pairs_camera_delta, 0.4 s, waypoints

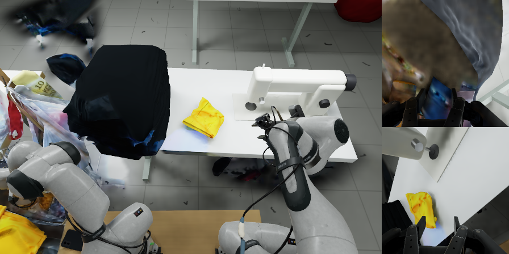R 272 16 941, -38 2 93, 46 87 17, 55. L -815 318 1288, 6 30 95, 44 -86 25, 50. Camera 1707, 1 -55 -84

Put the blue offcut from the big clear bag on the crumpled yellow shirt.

R: position x=+0 y=+0 z=+0 rotation rx=-0.1 ry=+0.0 rz=+0.0 grip=+1 | L: position x=-1 y=+1 z=+2 rotation rx=+0.1 ry=-0.2 rz=+0.1 grip=+1
